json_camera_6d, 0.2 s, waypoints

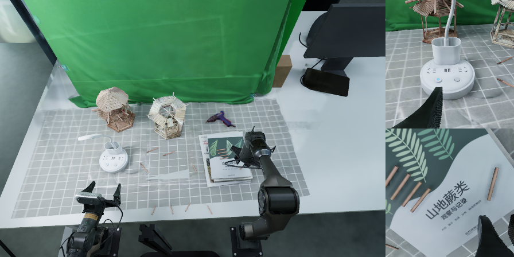R 221 157 994, -2 54 84, 79 53 -32, 21. L -351 233 892, 8 -65 75, 100 10 -2, 100. Camera 1025, 2 -54 -84
{"right": {"position": [0.221, 0.157, 0.994], "rotation": [0.618, -0.654, 0.435, 0.786, 0.531, -0.318], "gripper": 0.021}, "left": {"position": [-0.351, 0.233, 0.892], "rotation": [0.059, -0.751, -0.658, 0.995, 0.097, -0.020], "gripper": 0.100}}

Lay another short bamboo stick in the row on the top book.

{"right": {"position": [0.227, 0.165, 1.003], "rotation": [0.719, -0.577, 0.387, 0.694, 0.621, -0.364], "gripper": 0.021}, "left": {"position": [-0.351, 0.233, 0.892], "rotation": [0.059, -0.750, -0.658, 0.995, 0.097, -0.021], "gripper": 0.100}}
